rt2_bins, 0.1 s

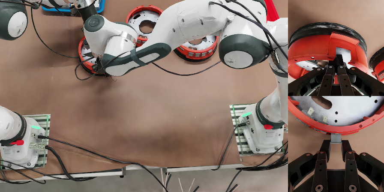R 249 136 64, 0 0 -100, 35 -94 0, 24. L 435 181 48, -44 -23 -87, 49 -87 -2, 0. Camera -249 8 1085, 34 -2 -94, -7 -100 0

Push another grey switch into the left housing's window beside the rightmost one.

0 128 129 128 128 128 128 255 128 128 128 128 128 128 255
